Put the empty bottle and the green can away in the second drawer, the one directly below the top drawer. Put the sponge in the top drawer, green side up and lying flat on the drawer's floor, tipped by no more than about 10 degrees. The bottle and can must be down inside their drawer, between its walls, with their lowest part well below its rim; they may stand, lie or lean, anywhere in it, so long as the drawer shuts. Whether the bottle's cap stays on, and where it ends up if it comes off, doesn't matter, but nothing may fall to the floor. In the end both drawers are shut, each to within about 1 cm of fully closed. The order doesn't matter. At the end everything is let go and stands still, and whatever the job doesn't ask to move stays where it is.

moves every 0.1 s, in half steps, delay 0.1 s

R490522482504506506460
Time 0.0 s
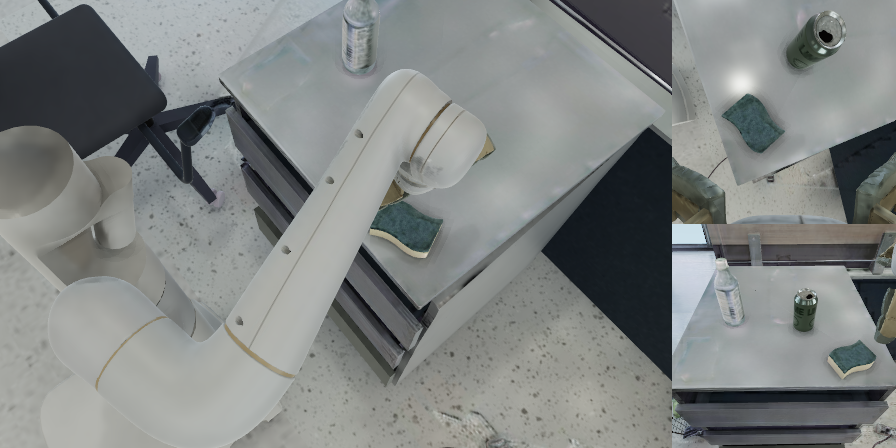C565 R539690358516593534411528465170e451655285

R480546462508514514460
R470570436510522520460
R464582424514526522460
R462590418514528522460
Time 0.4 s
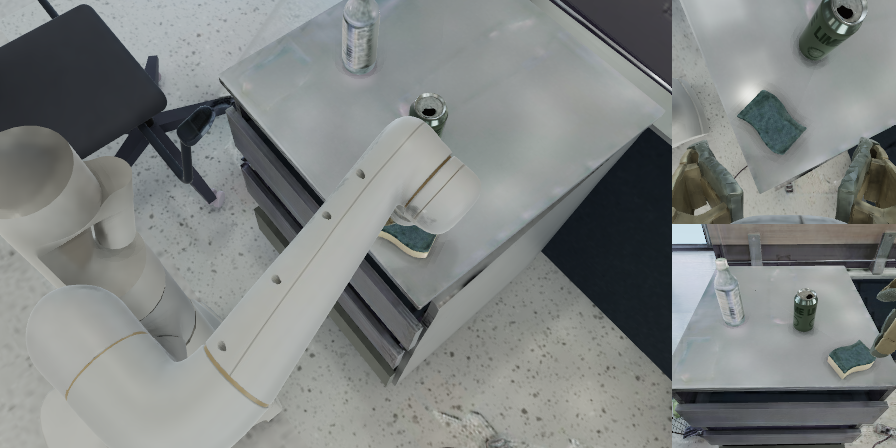C565 R533703348508591541404518479108e443654281

R462594420516528522460
R464600426518528520460
R468604428518526518460
R476610438520522516460
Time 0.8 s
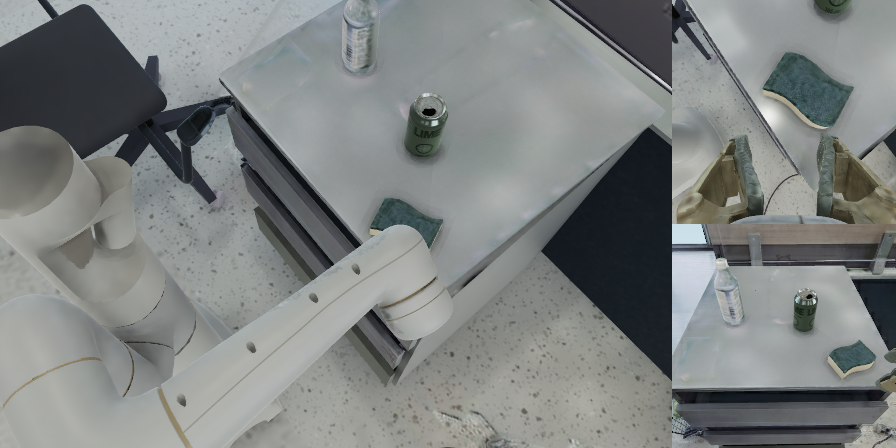C565 R525723334505585552400506499046e433654277

R482618448520522516460
R490626460522520514470
R496628470524518510488
R498632478524518508500
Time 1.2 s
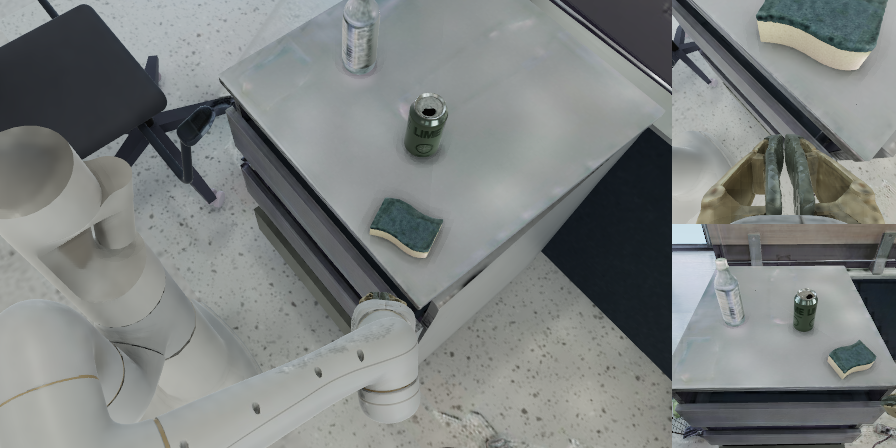C565 R524748327507575565401498513000e434657274

R498634482524518508500
R498634488526518504500
R496634492528520502500
R490634498528526500500
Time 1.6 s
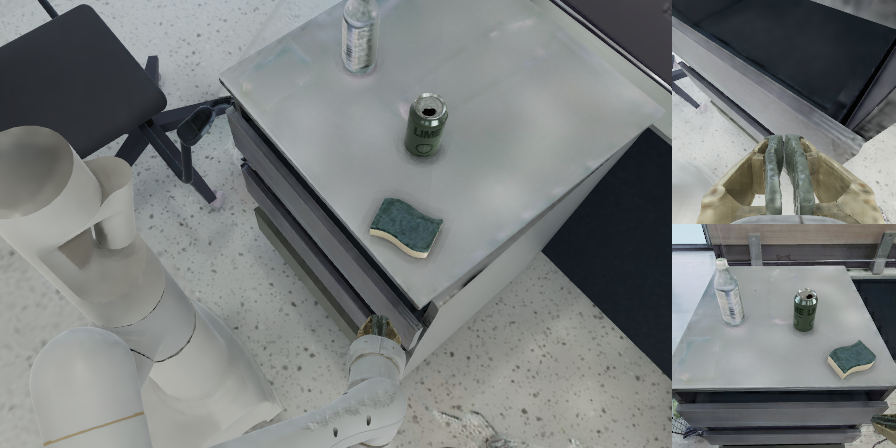C565 R525773325516562577403495524000e444667264

R488634504528528496500
R478620512524530496500
R474604518522532496500
R472580524516530496500
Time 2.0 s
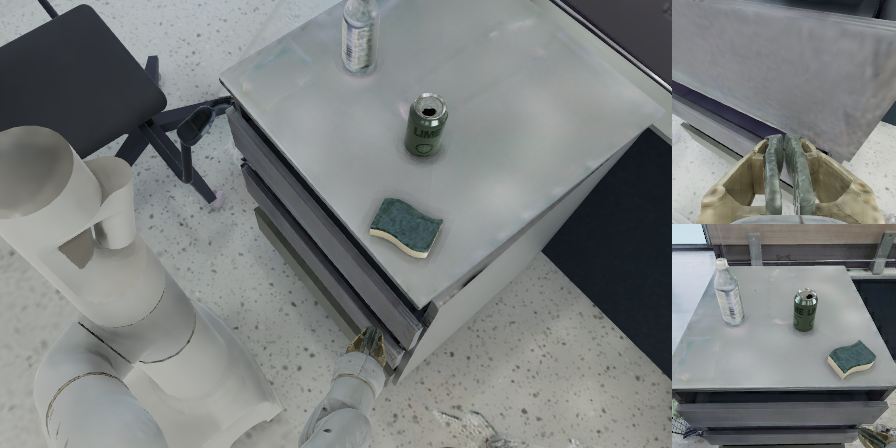C565 R522797328536548580410496543000e446689245

R472564526510530498500
R472544532502528500500
R470534536498526502500
R476522540496522502500
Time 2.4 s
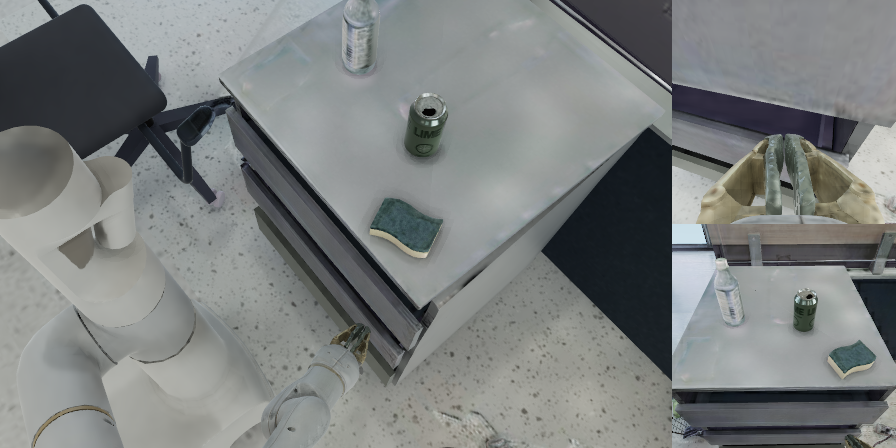C565 R517808334553547571421497561000e438713231

R478518540494520502500
R486508526498512502500
R492500512
hold
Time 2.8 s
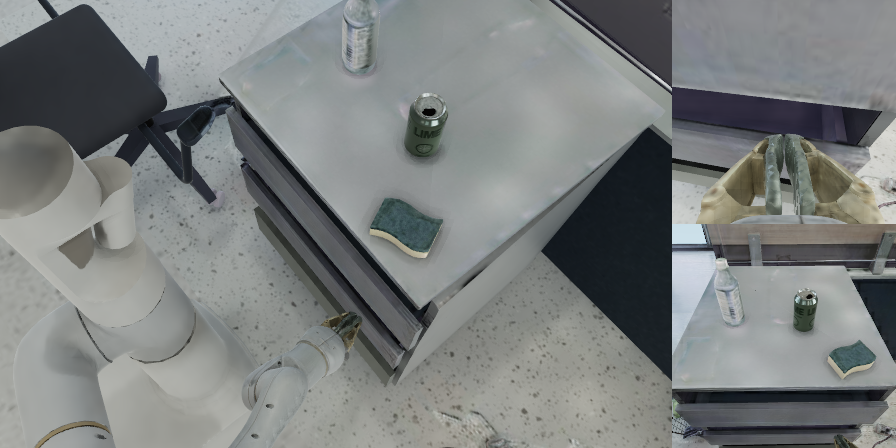C565 R515810339558549564427498568000e437726227

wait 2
R520514518
R540530534498500500500
R554540552
R556546554500498504500
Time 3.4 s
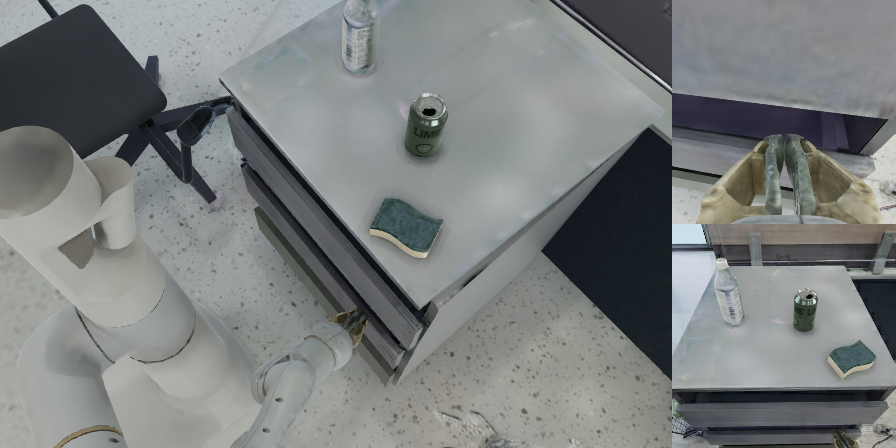C565 R522815344559550563427500568000e446732228

R548542548
R540536540498498502500
R534534532
R534534530498500502500
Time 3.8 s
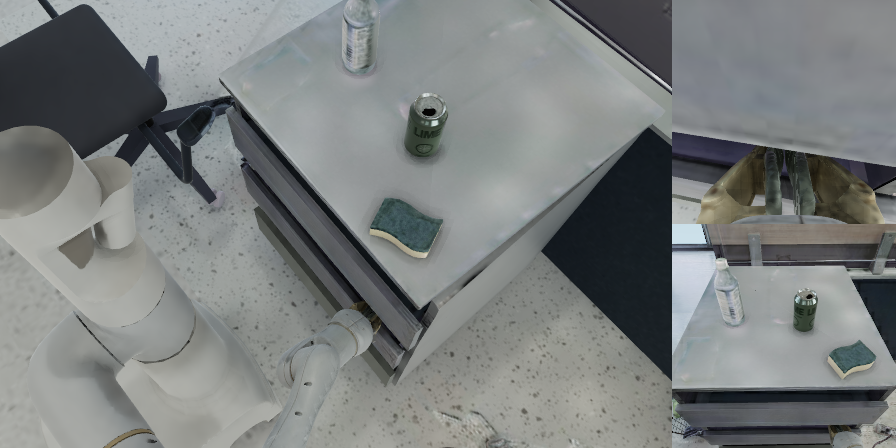C565 R531822352558551564426499568000e461741231

R522528518498500504500
R508520510
R492514494496500504500
R482512486492500506500
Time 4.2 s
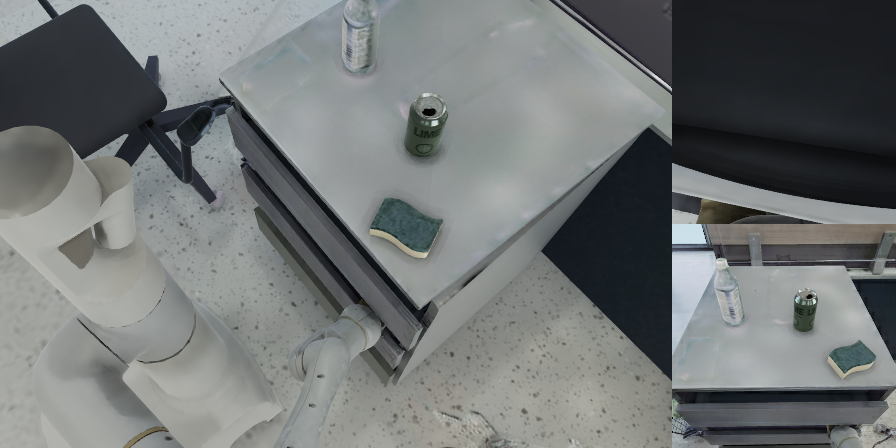C565 R533826354557553563427498568000e467742234

R466508474488500510500
R454510464484500514500
R440512450478498518500
R430514440474498522500
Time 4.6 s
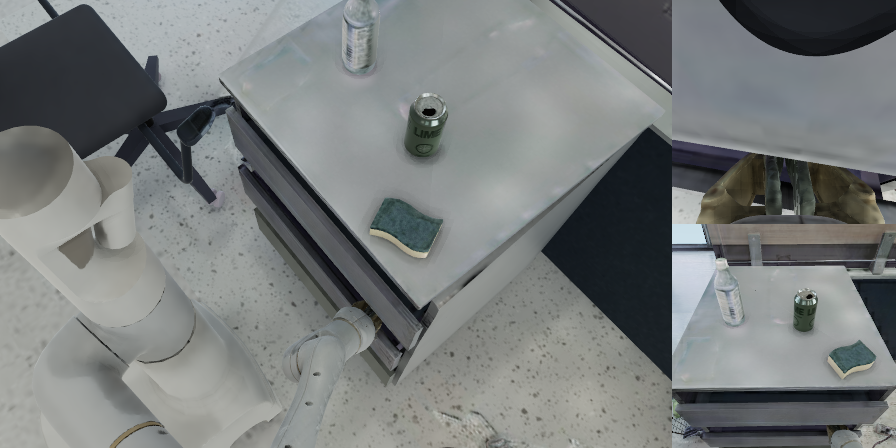C565 R526825349551563558427497568000e466729236

R424514434472498522500
R424510434472498520500
R424508434476498514500
R424504434482498510500
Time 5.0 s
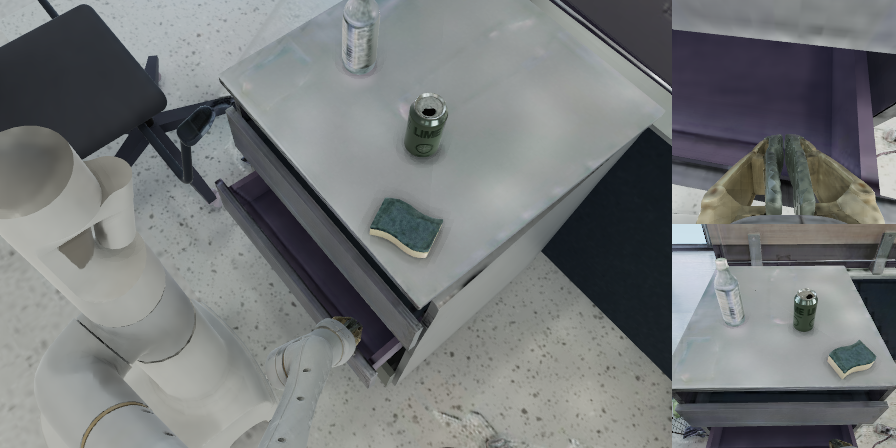C565 R511826337541579546427499568000e462707242

R424504434488500508500
R422504432490500506500
R432506438492502506500
R440506446494502506500
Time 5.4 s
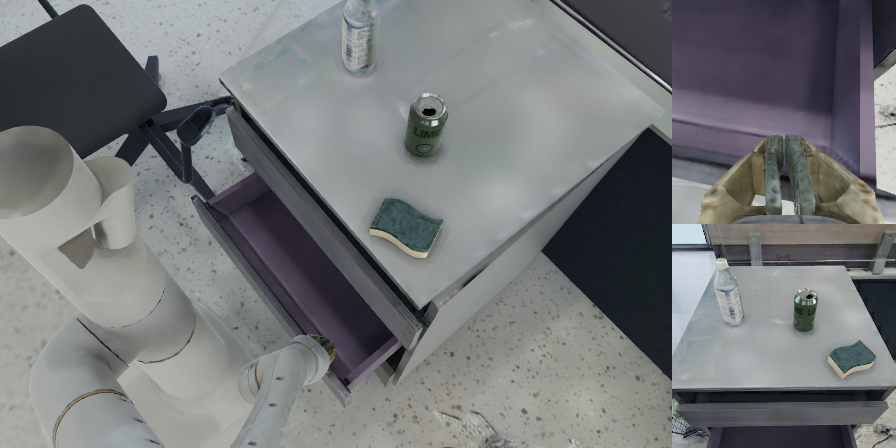C565 R497826326537583542426499568000e453696244

R466506466
R486506482
R496502494
R498500496
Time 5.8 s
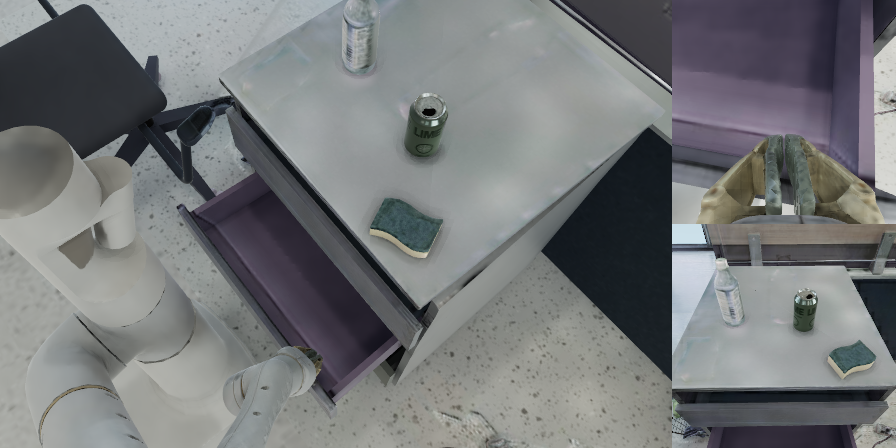C565 R493826322536584540427499568000e448692244

R498502496
R498502498
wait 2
R504472502500500500540
R510444504502498500540
R532440502514494494540
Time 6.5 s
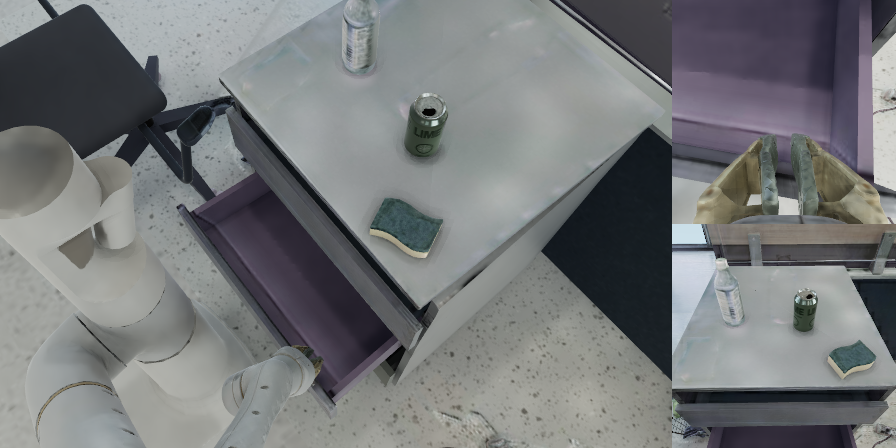C565 R492822322535584541427497568031e445688246

R546450496524492490540
R552456486532492490540
R552458484534490490540
R550452482534490490539
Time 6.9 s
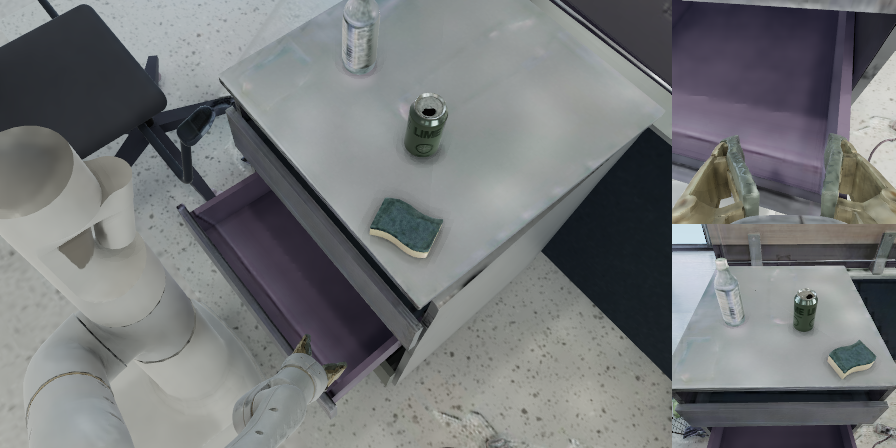C565 R501813321536570561421487560091e441683248

R546446486532490492525
R544434486528488494509
R542424488524486496500
R542402488518486498500
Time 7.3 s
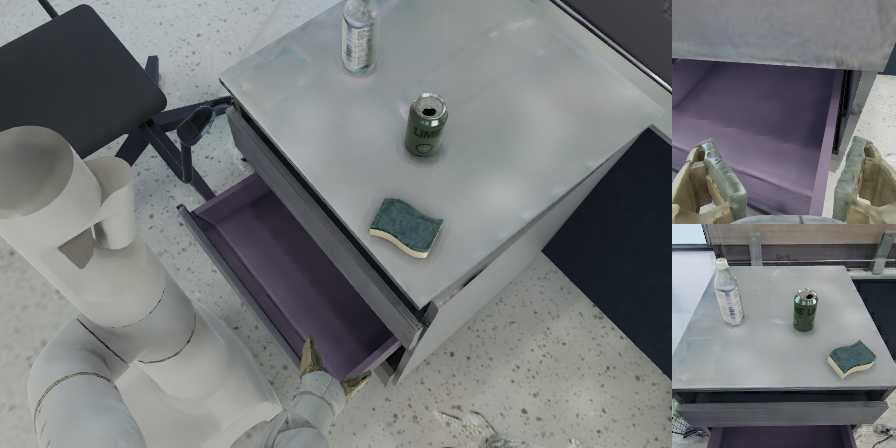C565 R508801318531554578416477549115e442680250

R538382492516484500500
R534370498508484500500
R528368502500486502500
R520366512494488500500
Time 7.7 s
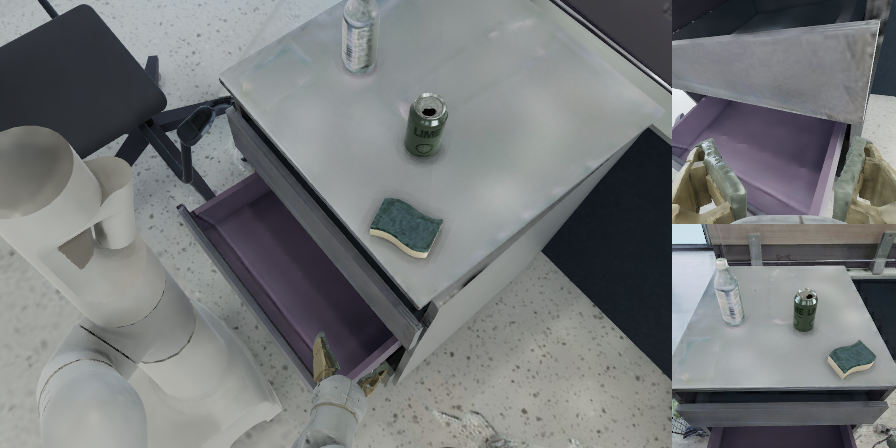C565 R513777316521548585413470539115e439669259

R516366518490490500500
R512364524486490500500
R510364530484492500500
R508366542482492498500
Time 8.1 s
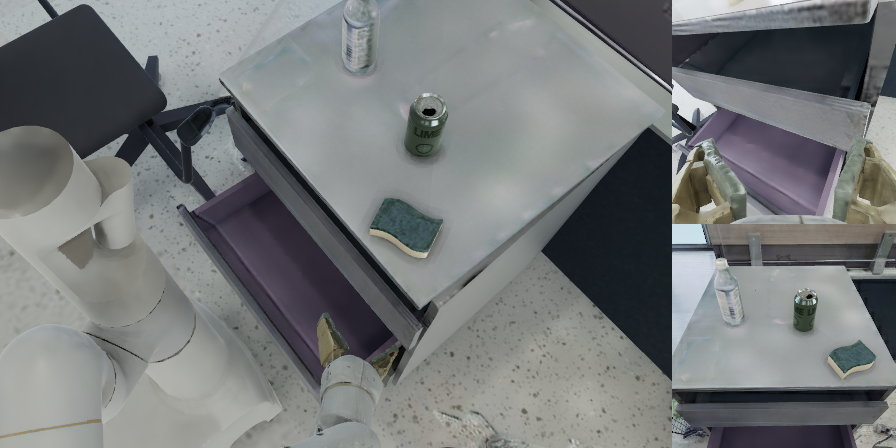C565 R515751320515556581413469537115e428658270

R508368548480492496500
R510372560478492494500
R512378568478492494500
R518388582480492492500
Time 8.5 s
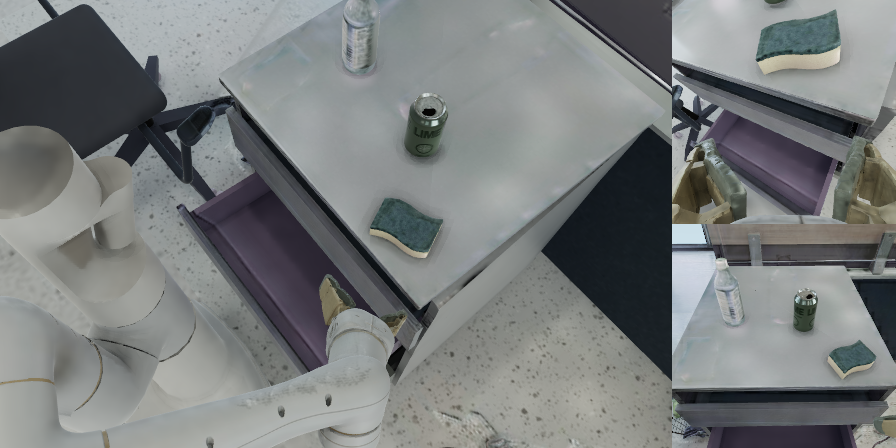C565 R516727329511569572412474539115e421654276

R524396592480490490500
R527408604480488490500
R533418610482486490500
R537430616484484492500
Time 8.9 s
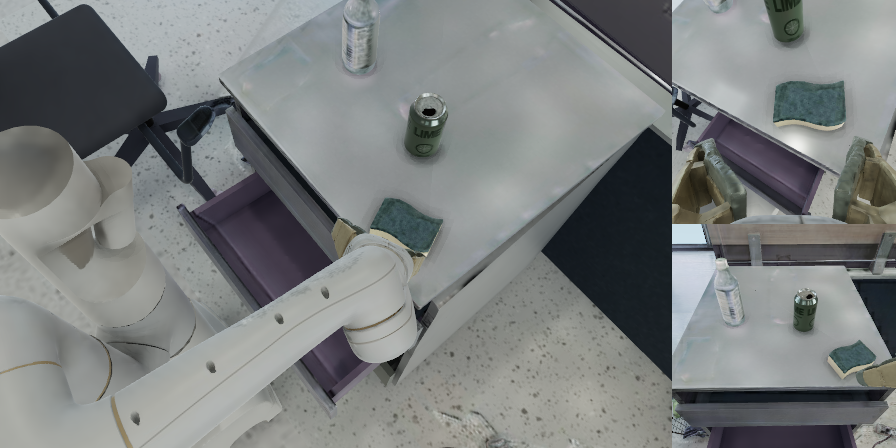C565 R523708346512578561409485538115e428653278

R543440622486484492500
R547454626488482492500
R549462626490482492500
R549480624490482492500
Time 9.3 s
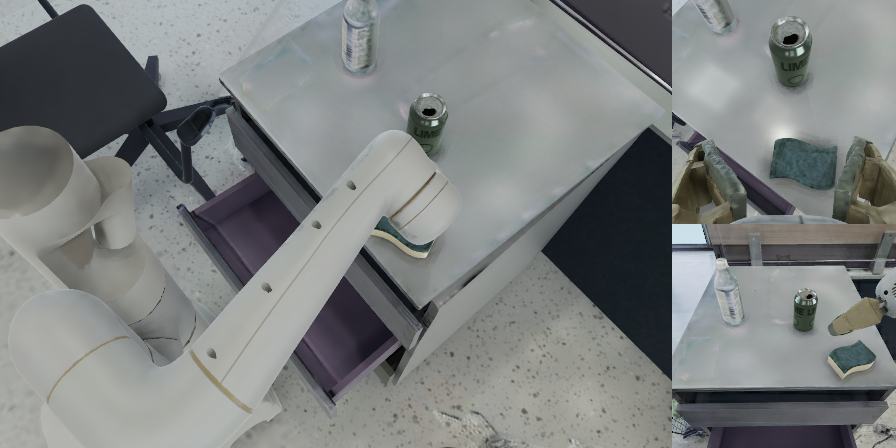C565 R533698369511584553405494530115e448655284

R547492622490482492500
R536504598494486496500
R526512578496490498500
R516508540
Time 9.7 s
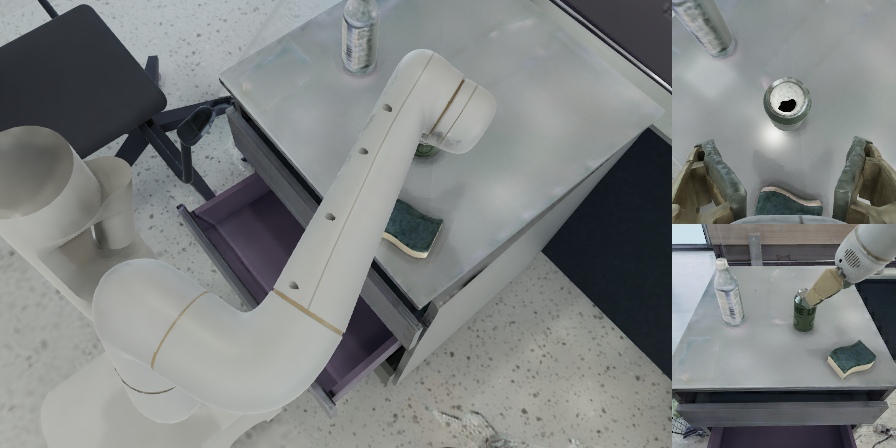C565 R542698387510586549402499522115e465657294

R502500518
R500496504
R500496504
R500496504
R500496504
R498496504
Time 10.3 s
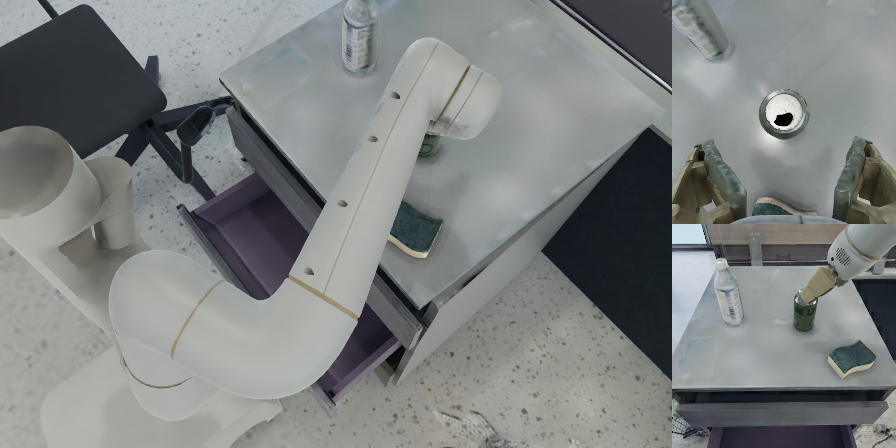C565 R542699389510586549402499521115e468657296

R498498502
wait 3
R502524514
R506548528
R506570536
R506574538
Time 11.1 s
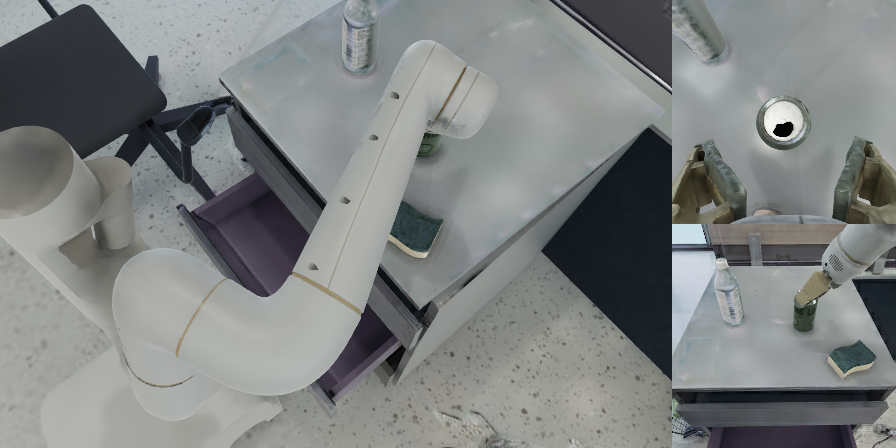C565 R543705394511586550402500521115e470658298

R504568534
R502560530
R500536516
R498516504
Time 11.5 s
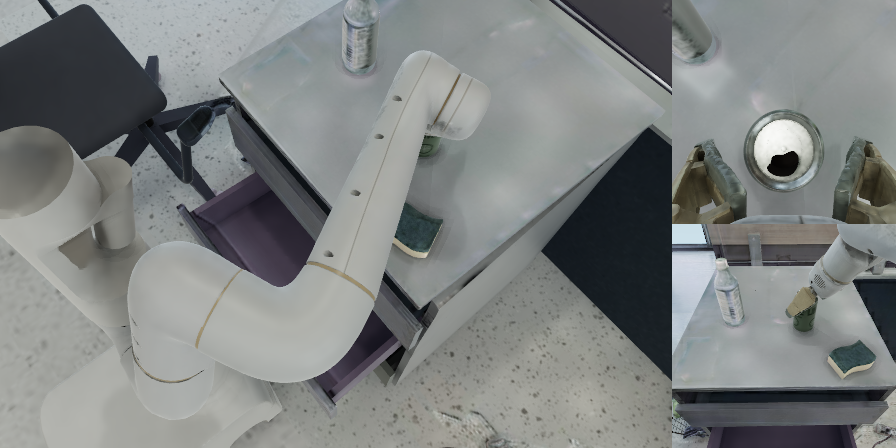C565 R544716400510586550402499521115e473659300

R500504500
hold
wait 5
R500500500500500500460
R500500500500500500460
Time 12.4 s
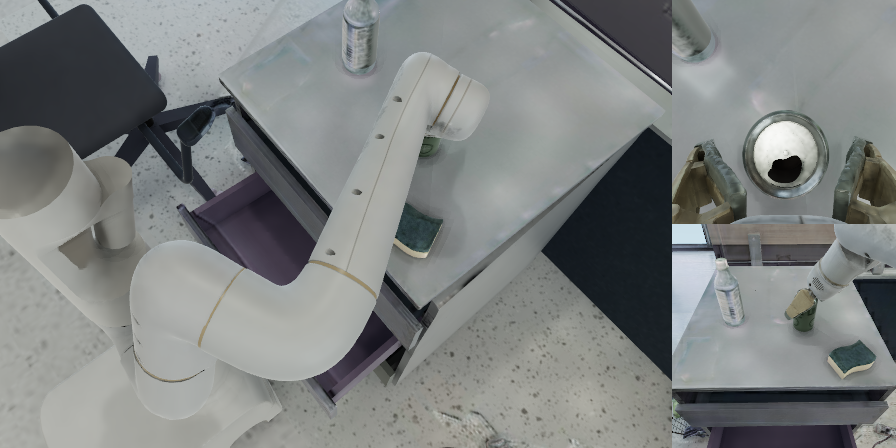C565 R544716400510586549402499521101e473659300

R502500500500500500460
R500500500500500500460
R500500500500500500460
R500500500500500500460
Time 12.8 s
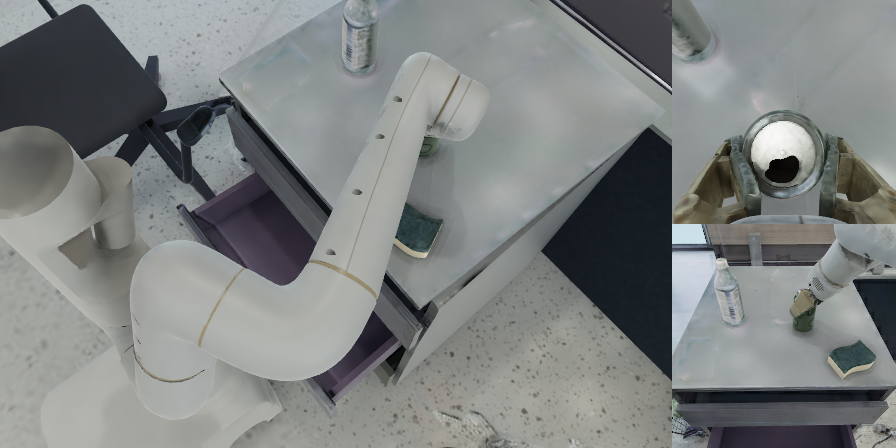C565 R544716400510586549402499521069e473659300

R500500500500500500460
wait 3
R500470494
R498440486
R498426486
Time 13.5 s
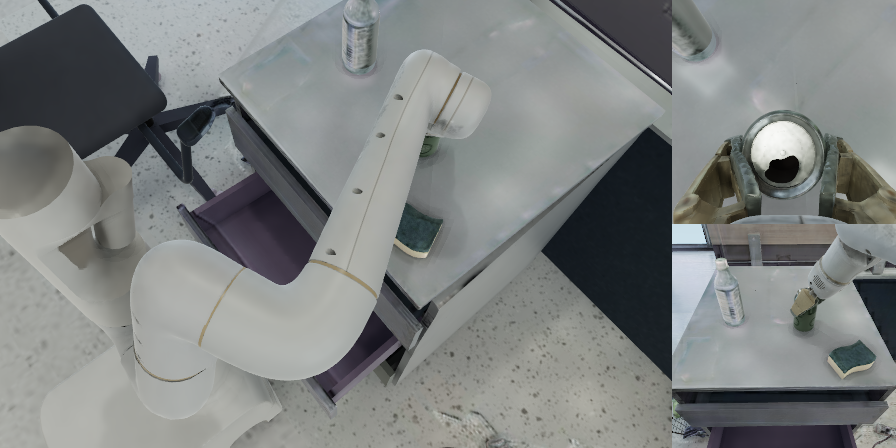C565 R544712399509587549402499521069e473659300

R498430488
R500458494
R500484500
R498496500
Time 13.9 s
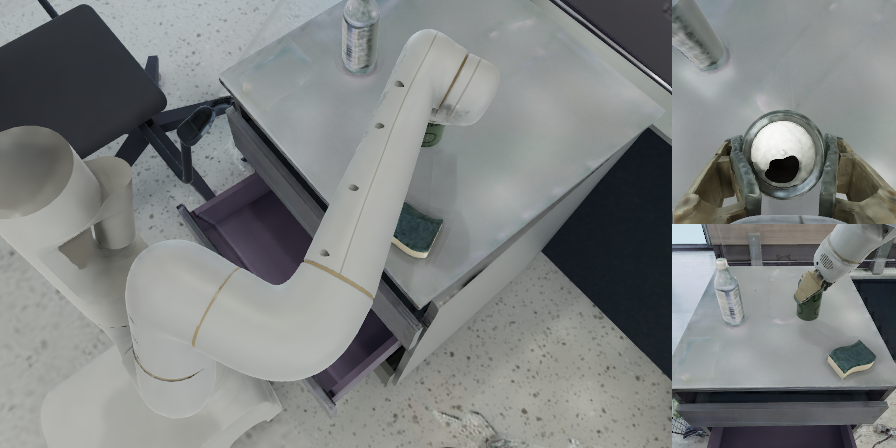C565 R544704397510587549402499521069e471658299

R498496500
R498496500
R500496498
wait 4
R484494472498498498490
R466488442494496498490
R448482408492496496490
R437480394490494494490
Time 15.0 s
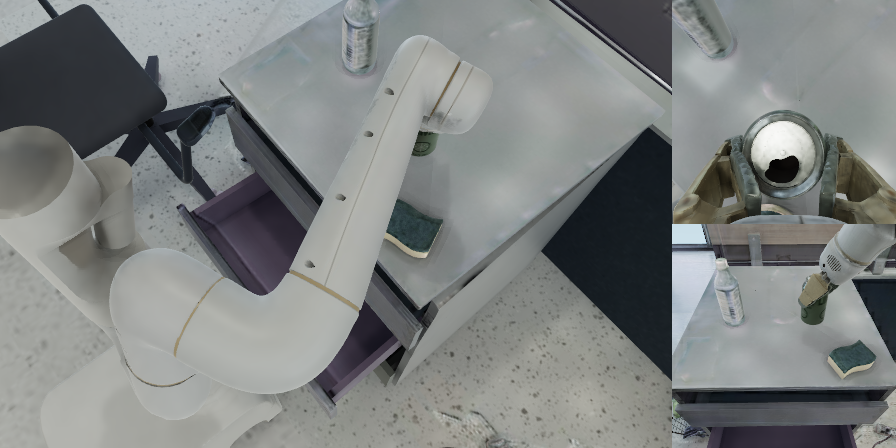C565 R538701387509588547402501518069e463657294

R431480382490496494490
R429484382490494496490
R431498378490494498490
R433508382492494500490
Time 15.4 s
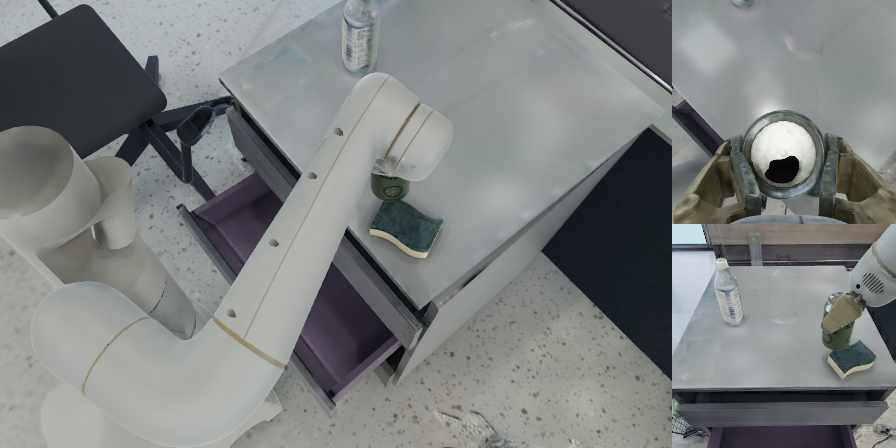C565 R524698364509591541401505511069e444654284

R437532386494492502490
R443554390496492504490
R456584406500494510490
R466604422502494512490
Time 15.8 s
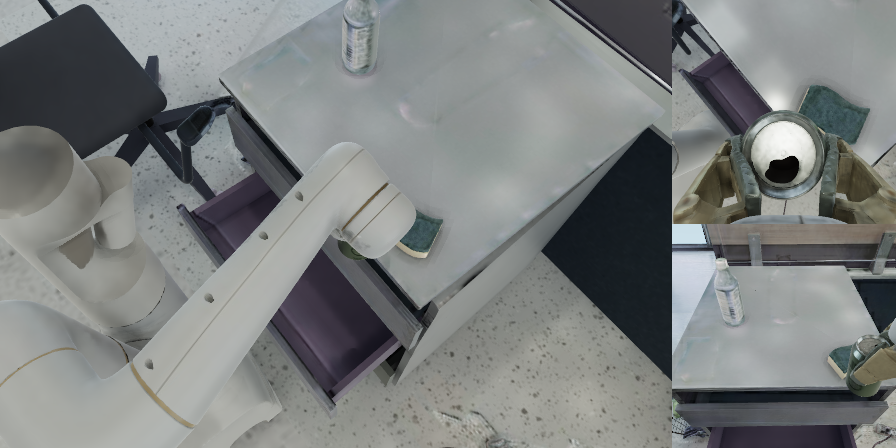C565 R512709343503592540400501503069e428653278

R478622442504492514490
R484630456506492516490
R490638468506494516490
R492640474506496516490
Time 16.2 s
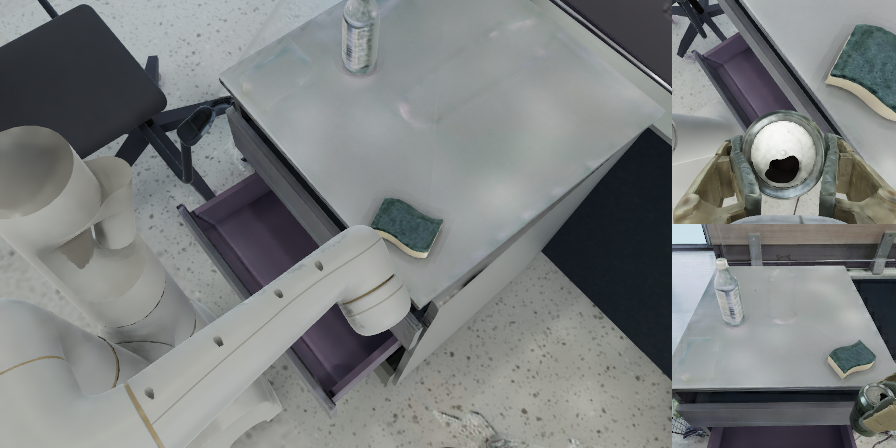C565 R509734335492589544400493496069e427653277

R492640484508496514490
R492642490508496512490
R488642494506496510490
R488642498506498508490
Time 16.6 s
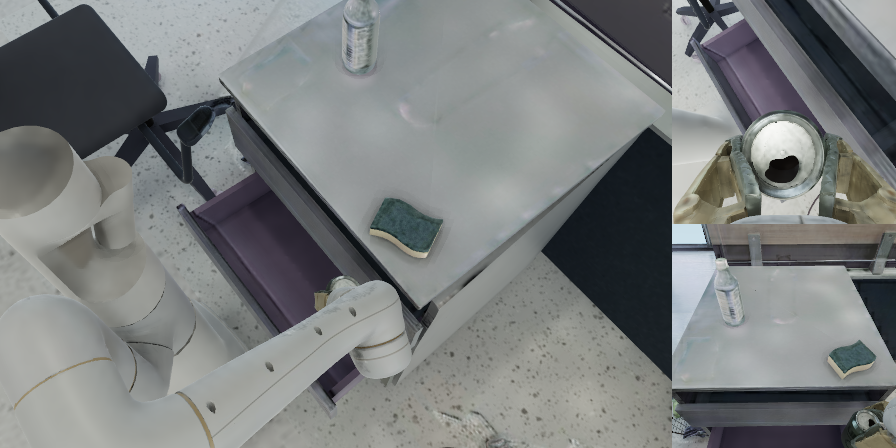C565 R508762333485586549401487491069e440656278

R484642504506500502490
R482642508504502498490
R476634510500504496490
R474628512500504494490
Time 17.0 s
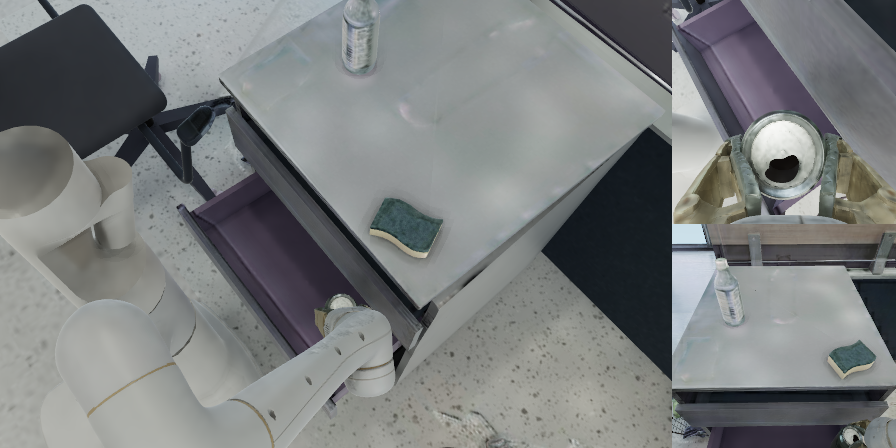C565 R507789335489585552401491493069e455661278

R472620512498504490490
R470616510496506490490
R476620508496504494490
R484626508
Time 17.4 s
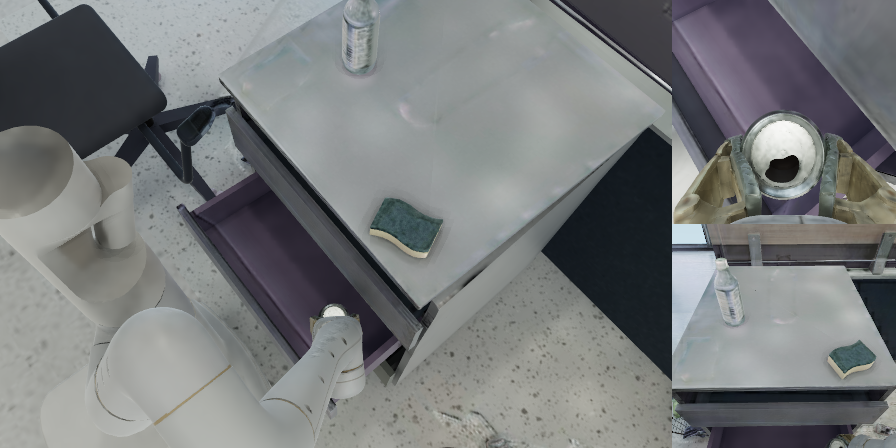C565 R504812337500586551400501497069e471669279

R488610506
R488590502
R494564500
R496546502
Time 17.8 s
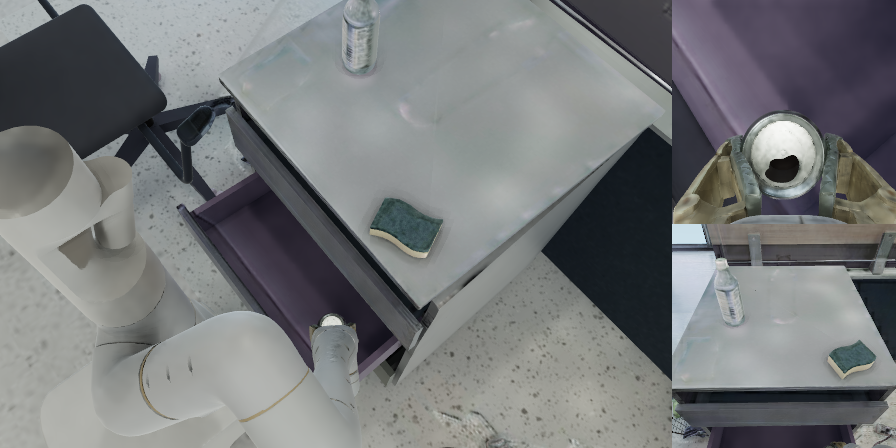C565 R503831338498586550400499497069e487680281

R498524502
R498508502
hold
hold
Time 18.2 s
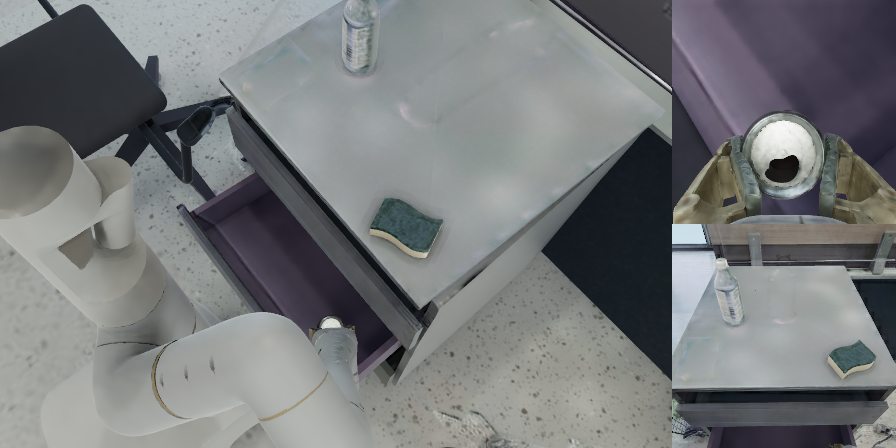C565 R503833338497586550400499497069e491683281

R500502500500500498540
R500502500500500498540
R498502500500498500540
R496502500500498502521
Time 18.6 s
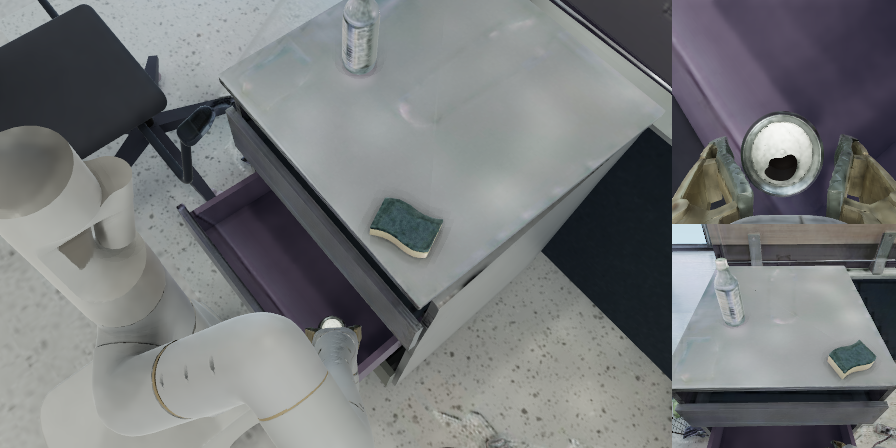C565 R503833338498586551400500497110e491683281

R498500500500500500506
hold
hold
hold
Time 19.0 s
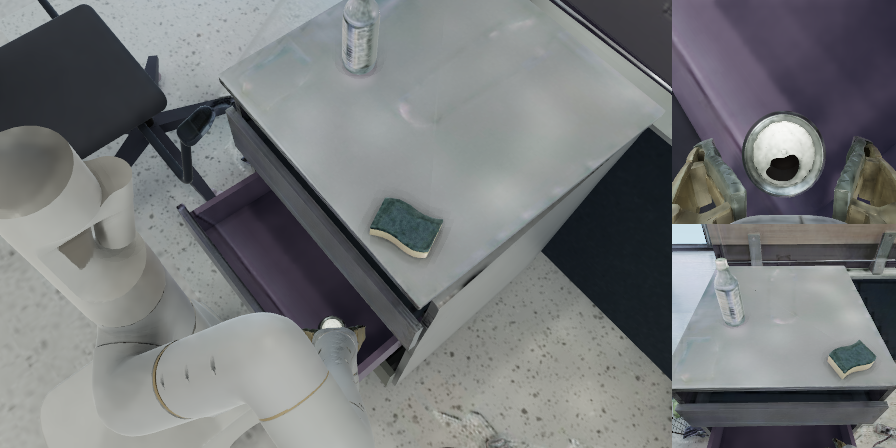C565 R503834338498586551400500497115e490682281

R498468494
R500436488
R506412480500502502500
R506402478502502506500
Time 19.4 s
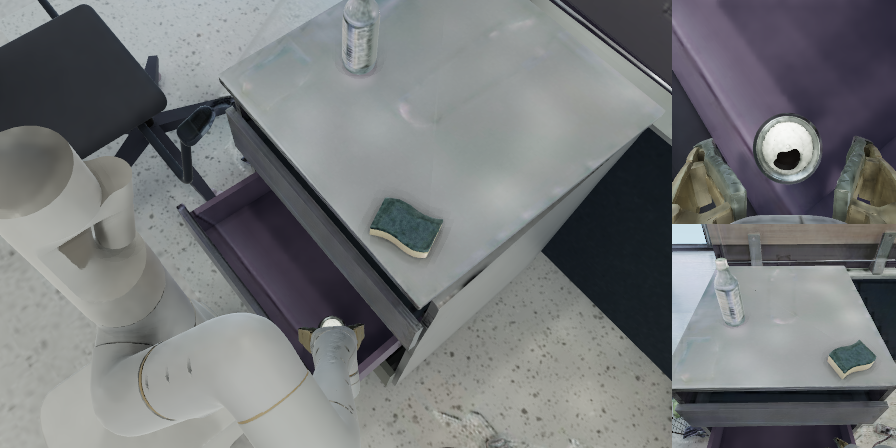C565 R501824336495586550400497495115e482677279

R512406480504504512500
R512416480506504520500
R512412482506504524500
R514402486504506522500
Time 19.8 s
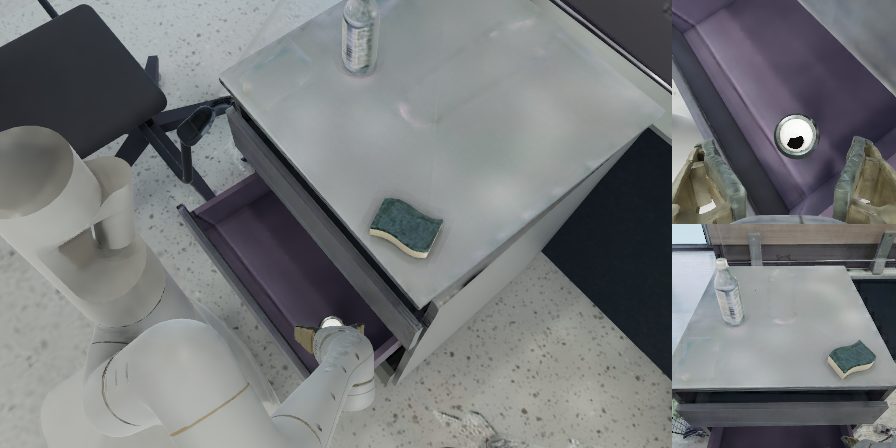C565 R501806332482583553402481496115e467668275

R512384494502508520500
R508372500500508518500
R506366508496510510500
R504366514494510506500
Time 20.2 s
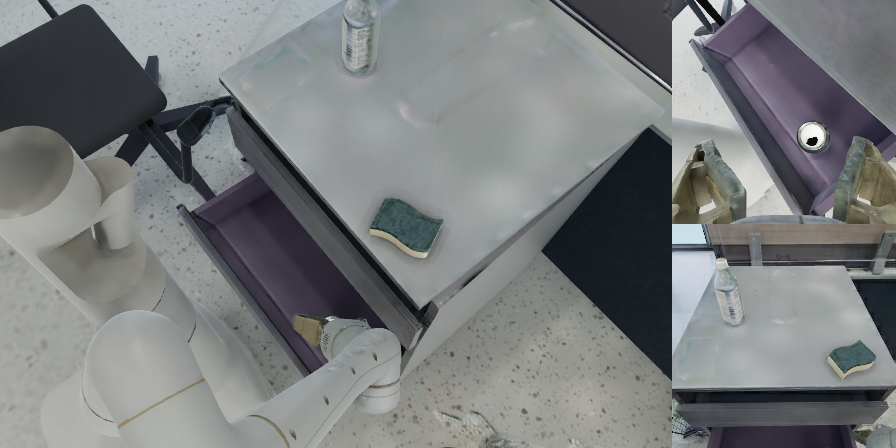C565 R501781332473580554406467502115e454661276

R498366520494510502500
R496366526494512496500
R492366532494512492500
R488368538494512490500
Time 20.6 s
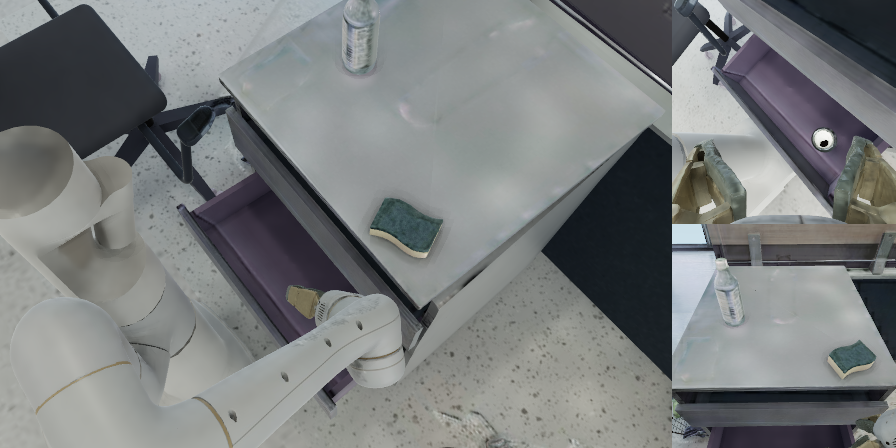C565 R499755336477582552407466513115e436655277

R486372548496510486500
R486374554496510482500
R488380564498508480500
R490382572502508478500
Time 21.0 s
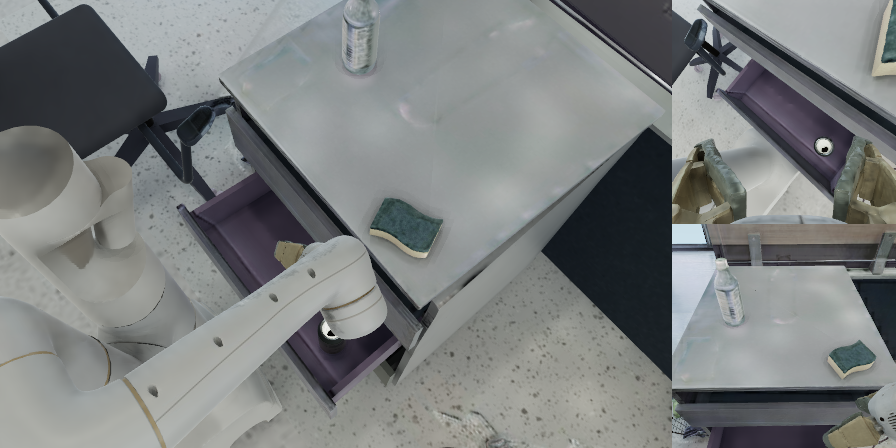C565 R496730347489586551406475522115e421653278

R496394582504504478500
R500400592506502480500
R511414606510498482500
R519424612512494484500
